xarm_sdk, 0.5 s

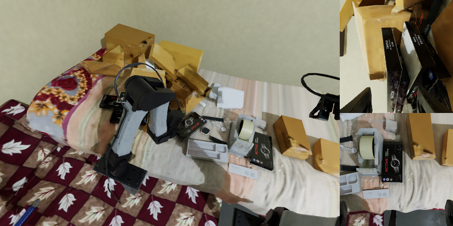R 277 -317 412, 48 2 -88, 1 -100 -2, 98. L 350 254 134, 77 61 -19, -16 -10 -98, 47. Camera -140 9 755, 60 23 -77, 37 -93 1
right.set_servo_cartesian([277.0, -317.2, 412.2, -178.5, -28.4, -0.4])
right.set_gripper_position(850)
left.set_servo_cartesian([350.1, 254.2, 134.2, -100.8, 1.2, -51.5])
left.set_gripper_position(404)

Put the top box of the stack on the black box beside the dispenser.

left.set_servo_cartesian([362.3, 261.1, 128.5, -99.3, 1.3, -49.1])
left.set_gripper_position(399)
